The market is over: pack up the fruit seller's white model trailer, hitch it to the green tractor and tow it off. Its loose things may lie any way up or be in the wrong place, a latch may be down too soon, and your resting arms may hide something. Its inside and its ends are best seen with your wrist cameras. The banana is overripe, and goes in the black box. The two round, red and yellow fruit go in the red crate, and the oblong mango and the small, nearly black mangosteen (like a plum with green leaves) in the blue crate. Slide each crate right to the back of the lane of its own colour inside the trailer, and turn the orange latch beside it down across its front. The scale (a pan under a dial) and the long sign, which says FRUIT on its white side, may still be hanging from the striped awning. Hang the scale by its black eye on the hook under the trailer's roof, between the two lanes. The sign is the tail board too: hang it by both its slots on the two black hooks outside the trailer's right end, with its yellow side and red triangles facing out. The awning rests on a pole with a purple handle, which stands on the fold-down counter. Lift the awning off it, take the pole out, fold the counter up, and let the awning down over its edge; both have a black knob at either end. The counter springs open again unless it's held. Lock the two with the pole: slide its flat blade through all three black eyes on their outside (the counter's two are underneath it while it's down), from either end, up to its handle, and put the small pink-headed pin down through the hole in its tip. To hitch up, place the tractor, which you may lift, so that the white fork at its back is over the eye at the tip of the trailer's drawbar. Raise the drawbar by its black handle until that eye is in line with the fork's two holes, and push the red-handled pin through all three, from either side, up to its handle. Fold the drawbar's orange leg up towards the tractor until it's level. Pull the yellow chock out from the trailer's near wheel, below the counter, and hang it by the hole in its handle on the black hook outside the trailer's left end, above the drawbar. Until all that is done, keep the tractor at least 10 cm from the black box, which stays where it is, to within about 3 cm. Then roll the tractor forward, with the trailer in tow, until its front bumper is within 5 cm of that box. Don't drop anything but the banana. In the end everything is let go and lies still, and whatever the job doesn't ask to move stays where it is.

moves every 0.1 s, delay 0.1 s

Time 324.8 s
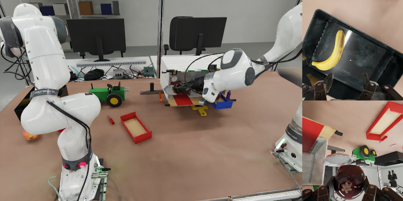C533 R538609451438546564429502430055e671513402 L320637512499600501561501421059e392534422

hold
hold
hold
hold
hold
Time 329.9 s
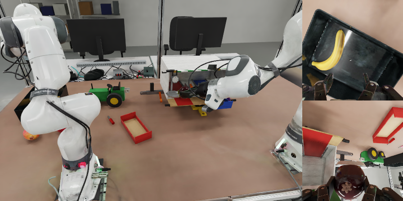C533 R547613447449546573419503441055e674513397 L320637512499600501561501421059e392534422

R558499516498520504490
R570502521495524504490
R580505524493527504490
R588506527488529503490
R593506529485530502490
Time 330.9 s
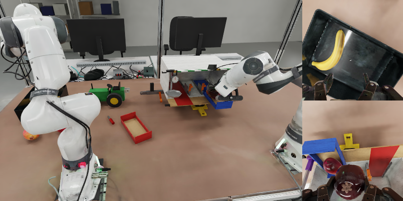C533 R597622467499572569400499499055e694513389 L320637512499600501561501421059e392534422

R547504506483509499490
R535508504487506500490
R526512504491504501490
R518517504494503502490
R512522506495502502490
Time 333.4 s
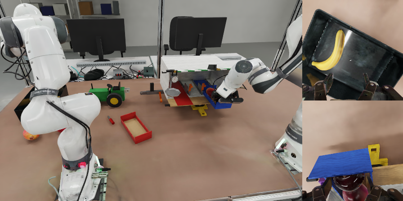C533 R612646480507583556400504507067e682512403 L320637512499600501561501421059e392534422

R498502499499501503500
R498501499499501503500
R498501499
R498501499
R499501499
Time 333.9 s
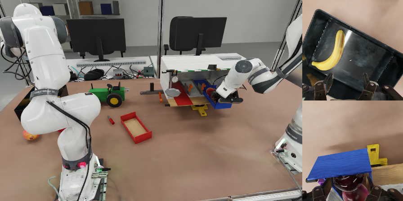C533 R612646480507583556400503507067e681512403 L320637512499600501561501421059e392534422

R499501499
R499501499
R499501499
R499501499
hold
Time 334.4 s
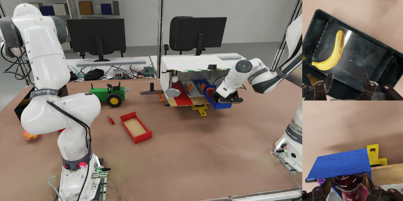C533 R611646481506583555400502507067e681512403 L320637512499600501561501421059e392534422

R500501499
R500501498
R501501498
R501501498
R501501498
R501501498
R501501498
R501501498
R501501499
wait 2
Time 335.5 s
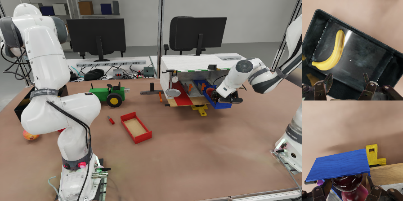C533 R611647480505583555400501508067e682512402 L320637512499600501561501421059e392534422

hold
R500489493
R500479486
R500470474
R502461466
R508462456
R513466449
R517473453
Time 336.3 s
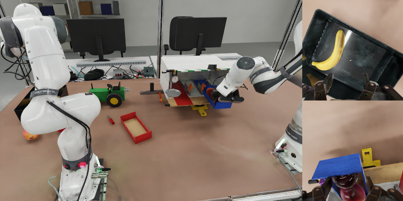C533 R608640469505584554400500509067e688512396 L320637512499600501561501421059e392534422

R518479461502500498500
R517485475504505494493
R516490485506509491493
R513495490509514490482
R508498491512516489489
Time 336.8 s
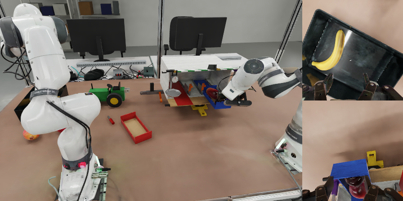C533 R613635461513578561401505515060e694514389 L320637512499600501561501421059e392534422

R504504491513516490481
R501508493513515490491
R500510496511512492487
R499509500510510493494
R499507501509507495491
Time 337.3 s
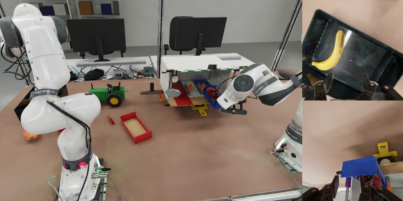C533 R615637458530565570406509532036e683513393 L320637512499600501561501421059e392534422

R500505501509506496495
R500503501508505497493
R501501501508504497500
R501502501509504498492
R502503501511504498494
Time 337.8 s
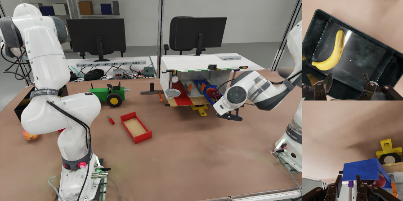C533 R615640457535558574408507538028e673513399 L320637512499600501561501421059e392534422

R502506500512504499488
R502508499513503499493
R501506499509503499494
R501503499506502498500
R500498500503501497500
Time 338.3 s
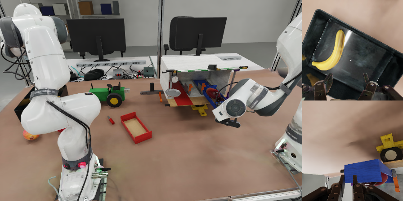C533 R616644457536549579409500541016e665514404 L320637512499600501561501421059e392534422

R499494501503501497500
R500492502503501498500
R500492502503500498500
R501493501503500498500
R502493501503500497500
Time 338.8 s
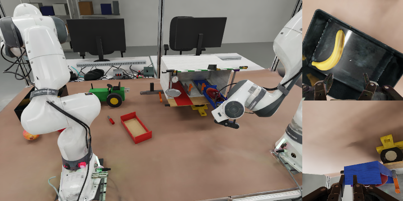C533 R615644457536549579409500542016e663515406 L320637512499600501561501421059e392534422

R502493501502500497500
R502493501502500497500
R502494501502500497500
R502494501502500497500
R502494501502500497500
R500501508502500497500
R499509514502500497500
R497516522502500498500
R497521529501500498500
R497518535501497498500
R496514539501495498500
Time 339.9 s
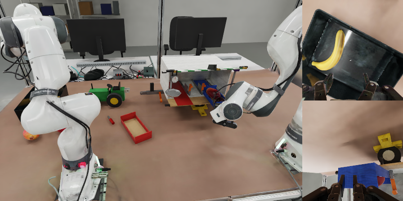C533 R614648465534546582408500538016e659516411 L320637512499600501561501421059e392534422

R496508541501492498500
R496504542501491498500
R497501542502490499500
R499500542502489498500
R501500542502488498500
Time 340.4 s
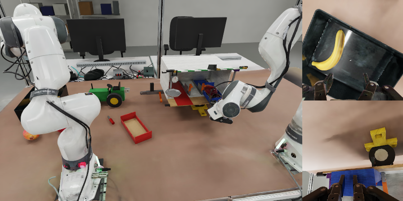C533 R611649481523543587403499526016e657518417 L320637512499600501561501421059e392534422

R502500542502488498500
R502500542502488498500
R501499542502488498500
R501499541502489498500
R500499541502490499500
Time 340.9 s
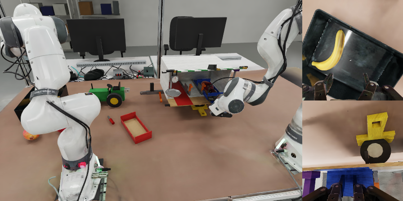C533 R609649497508539592400501508016e659518422 L320637512499600501561501421059e392534422

R500500541502493499500
R499501541501496499500
R498501536
R496501531
R496501526
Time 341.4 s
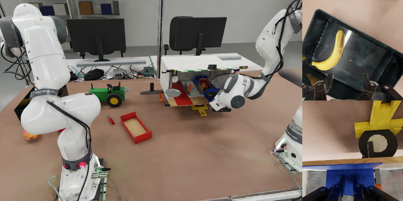C533 R609649510501537593400501501016e660519426 L320637512499600501561501421059e392534422

R497501523
R498500522
R499500522
R500499517
R500499513
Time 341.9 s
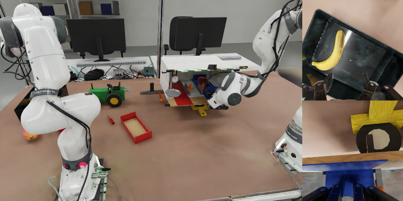C533 R607650516501537593400499501016e659520429 L320637512499600501561501421059e392534422

R501499509
R501499507
R501498507
R501498507
R501498507
R501498507
R501498507
R501498507
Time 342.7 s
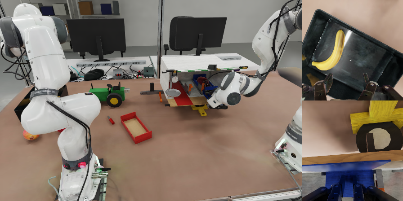C533 R607650516501538593400500501016e659520430 L320637512499600501561501421059e392534422

R501498507
R501497507
R501497507
R503497496
R504496485
R506491471501502500500
R508486458
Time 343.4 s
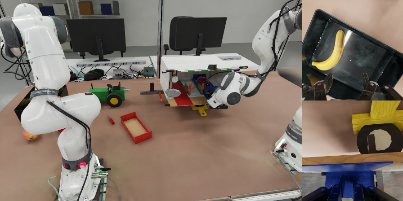C533 R607651515501539592400501500016e659520429 L320637512499600501561501421059e392534422

R510479454501505502500
R512470456503506505500
R513465468505507513500
R514466479506509520500
R514470485507512529500
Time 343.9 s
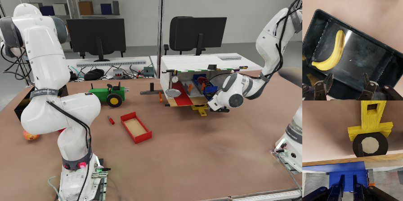C533 R606647504501540592400492504016e660518423 L320637512499600501561501421059e392534422

R512475486507514536500
R507478482507514539500
R502479479507513539500
R497479474507512540500
R494479470507513542500
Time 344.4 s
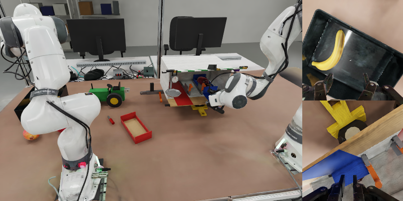C533 R604644501499535594416448518016e662516420 L320637512499600501561501421059e392534422

R494481469506513543495
R495483469505514543495
R496486473504515542494
R497489477504516542500
R497492481503516542500
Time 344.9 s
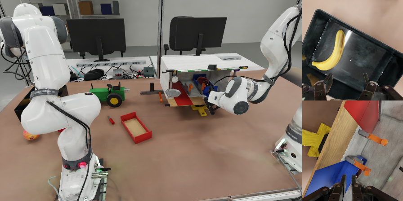C533 R598640493495529595459412525010e660517417 L320637512499600501561501421059e392534422

R496496484502516542500
R495499488501517542500
R495500491501517542500
R495500495501518542500
R496500497501518542500
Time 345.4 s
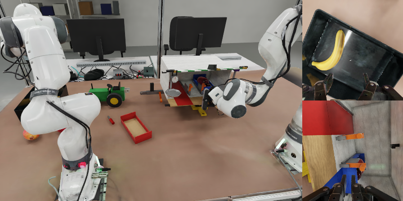C533 R594639491496526596514405526010e657518418 L320637512499600501561501421059e392534422

R497499500501518541495
R498498502502518541495
R499496505502519541494
R499495507502519541500
R499494506502519541500
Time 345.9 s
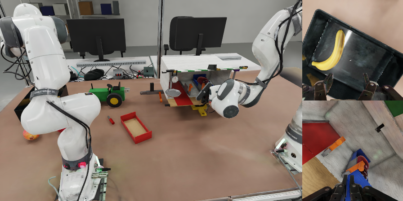C533 R590638494501525597565426518004e653520422 L320637512499600501561501421059e392534422

R499493505502519542500
R499491504503520542490
R499490503503520541496
R499490502504519538496
R499490501504517535500
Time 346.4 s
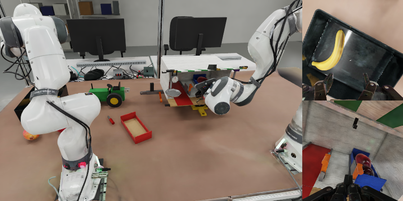C533 R586635498507524597595470500000e652521423 L320637512499600501561501421059e392534422

R501492499503515529500
R503493497503513523500
R505496495502510515500
R507498494502507508500
R508500492501505504500
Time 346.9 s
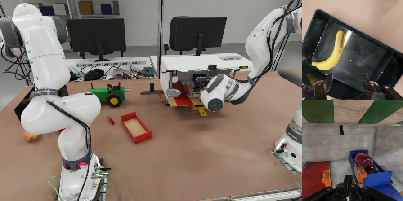C533 R584632501511524597599496490000e651522424 L320637512499600501561501421059e392534422

R509500492501505503500
R509500492501505502500
R509499492501505502500
R509499492501505502500
R509499492501505502500
R509500492501505502500
R509500492501505501500
R509500492501505501500
R509500492501505501500
R509500492501505501500
R509499491501504502500
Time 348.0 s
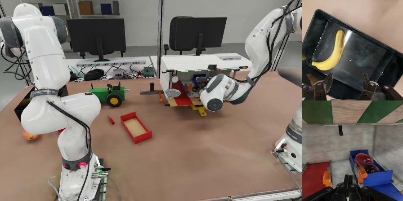C533 R585632501512524596599497489000e650522425 L320637512499600501561501421059e392534422

R506499491501503502500
R505499492501503501500
R505499492
R505499492
R505499492
R504499492
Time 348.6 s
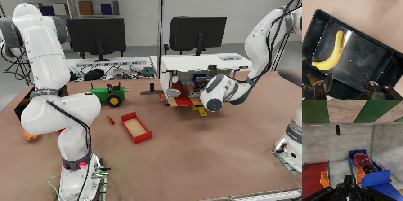C533 R586632500513524596599497487000e650522425 L320637512499600501561501421059e392534422

R503499493
R503499494
R503499495
R503499495
R504502504
R505504513500501501500
R506506522
R505508530500499501500
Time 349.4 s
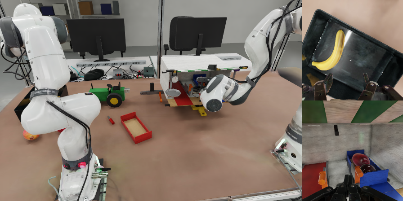C533 R587633501515523596599497485000e650523426 L320637512499600501561501421059e392534422

R503509534
R500511534499497502500
R498509524499497502500
R496507514499497502500
R494504507499496501500
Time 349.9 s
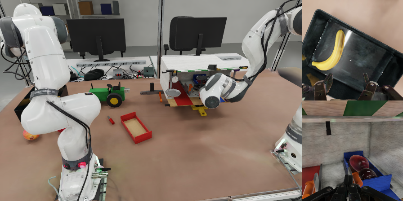C533 R590635511516523596599498484000e650524429 L320637512499600501561501421059e392534422

R494503504499496501500
R502501505498496501500
R510500506497496501500
R518499507496496502500
R524497507495496502500
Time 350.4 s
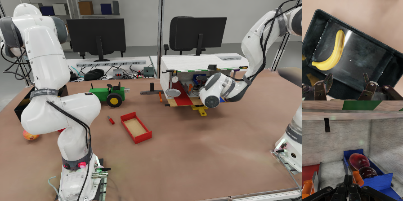C533 R591637512516526595599498484000e651524429 L320637512499600501561501421059e392534422

R529496506494496502500
R531495504494496502500
R530497503495496501500
R529500502495495501500
R526505501495495501500
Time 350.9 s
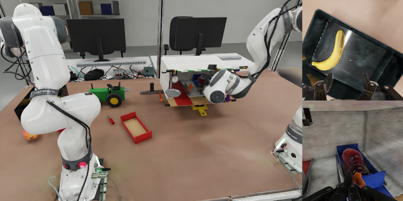C533 R599640514516534593599498484000e655521429 L320637512499600501561501421059e392534422

R525508501495496501500
R522510501496497502500
R519511500496497502500
R514507499497496502500
R512504499497497501500
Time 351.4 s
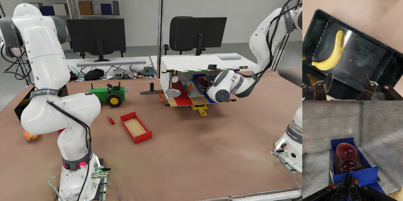C533 R603644515514538591599498485000e657521429 L320637512499600501561501421059e392534422

R512503498497497501500
R513503498498498501500
R513503498498498500500
R513503498498498500500
R513503498498498500500
R513503498498498500500
R513503498498498500500
R513503498
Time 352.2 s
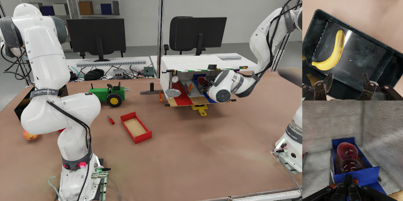C533 R603644515513538591599498487000e657520429 L320637512499600501561501421059e392534422

R513503498
R513503498
R513503498
R513503498
R513503498
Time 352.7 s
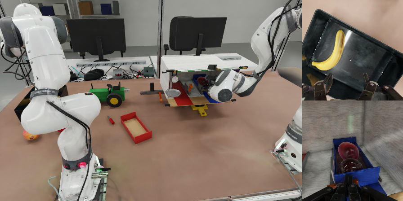C533 R603644515511539591599499488000e659520427 L320637512499600501561501421059e392534422

R513503498
R512495491
R511488483
R511483473
R510478465
R508480453
R503480445
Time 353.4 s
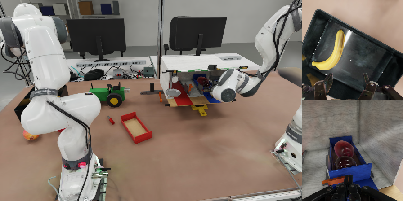C533 R608643508513541590599499486000e661517423 L320637512499600501561501421059e392534422

R497480448501497496500
R494479455503495493500
R488476467504491485500
R482475476504488479500
R475474479504485472514
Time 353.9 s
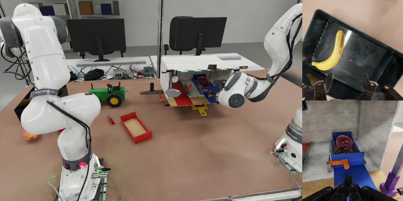C533 R606642492510541591599489494000e664515414 L320637512499600501561501421059e392534422

R470473479505484467507
R466472477506483464512
R462472476506482463500
R460474475506483462511
R460476475506484461507
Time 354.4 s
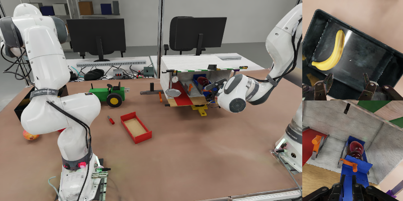C533 R598636486505534594584447515013e663515412 L320637512499600501561501421059e392534422

R460479475507485461512
R460482474507486461506
R460485474507487461512
R460486473507488460506
R459486473507489460512
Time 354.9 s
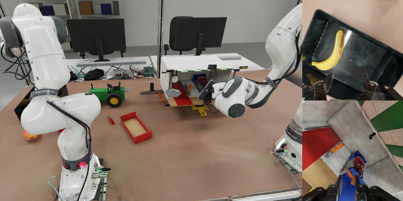C533 R587628479499525597544413522031e660516411 L320637512499600501561501421059e392534422

R459485473508489460506
R459485473509490460512
R459485473510491460506
R459484472510491460511
R457484472511491460506
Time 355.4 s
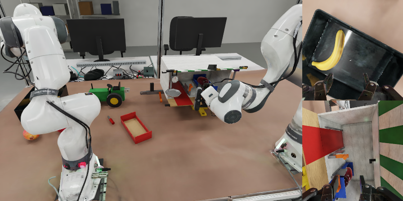C533 R576623472495516599493401515043e654518412 L320637512499600501561501421059e392534422

R457484473512492460512
R456482473513492460506
R454482473514492460512
R453482473514492460506
R453482473515493461512
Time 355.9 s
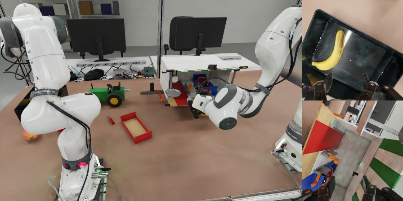C533 R565617465490506599444417499061e648521413 L320637512499600501561501421059e392534422

R454481473516494461506
R454481473517496461512
R454481474517497461507
R455481475518498462512
R455481476518499462505
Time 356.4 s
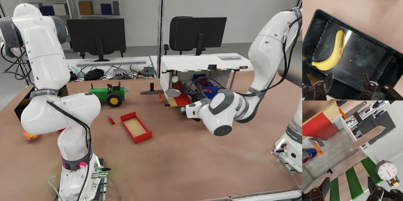C533 R551610459482495598412457482073e641525413 L320637512499600501561501421059e392534422

R459482477517500466509
R462483478516501470500
R468486481514501476506
R473488483512501481500
R480492486508501488500
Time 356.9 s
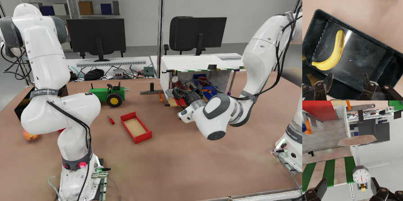C533 R541605454477486596403495476084e636528412 L320637512499600501561501421059e392534422

R485494488506501493500
R488494490504501496500
R489494490504501498500
R489494490504501498500
R489494490504501498500
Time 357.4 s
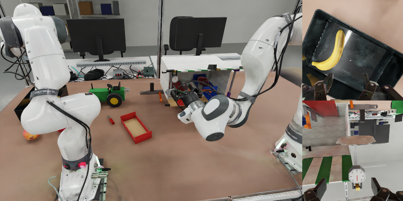C533 R540605454477485596403500477084e635529412 L320637512499600501561501421059e392534422

R489495489503501498500
R489495489503501498500
R489495489503501499500
R489495490503501499500
R489495490503501499500
R489495490503501499500
R489495490503501498500
R490495490503501498500
R491497491
R492498493
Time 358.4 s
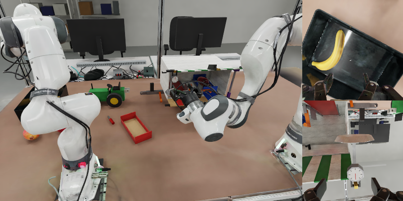C533 R539604453477484596403501477084e634530412 L320637512499600501561501421059e392534422

R493498494
R493497494
R493497494
R494496493
R494498494
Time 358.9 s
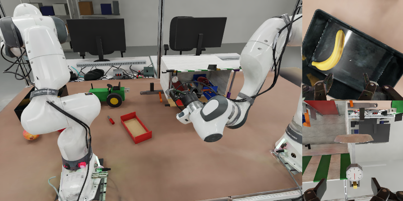C533 R539604452478484596403501477084e634530412 L320637512499600501561501421059e392534422

R495498495
R496498496
R496498497
R496498497
R496498497
R496498496
R496498496
R497499496
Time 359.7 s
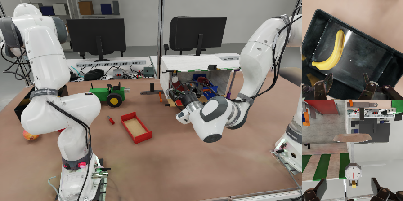C533 R538604452478483596403502478084e633530412 L320637512499600501561501421059e392534422

R498500498
hold
hold
hold
hold
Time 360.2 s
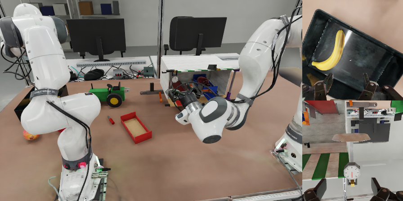C533 R538604451478483596403502478084e632531412 L320637512499600501561501421059e392534422

hold
R495497511499501500500
R490495522498503500500
R488494533497503500500
R487496539497502500500
R488499540496500500500
R490500537497499499500
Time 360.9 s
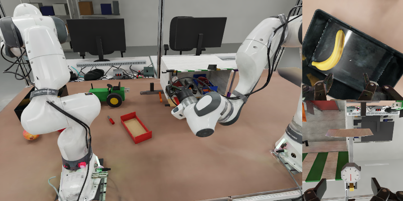C533 R535600461481482597402502481084e632531414 L320637512499600501561501421059e392534422

R493501525497499499500
R496501513497499499500
R497502504497499500500
R497502500497498500500
R498503500497498500500
